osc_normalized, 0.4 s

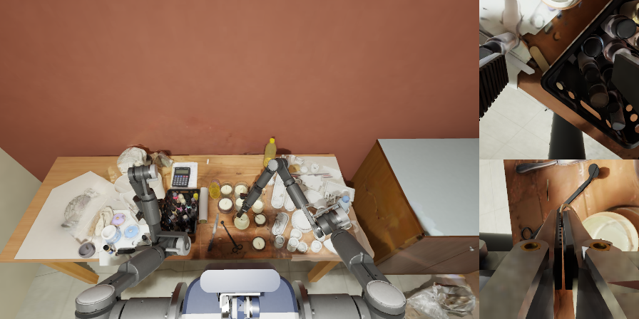R 472 -7 140, -32 47 -83, 90 -14 -42, 1. L 450 410 172, -7 0 -100, 65 -76 -5, 74. Camera -68 1 1277, 62 -1 -79, -2 -100 0

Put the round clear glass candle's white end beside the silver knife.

[-0.343, 0.384, -0.193, -0.443, -0.185, -0.694, 1.00, 0.000, 0.000, 0.000, 0.000, 0.000, 0.000, -0.97]
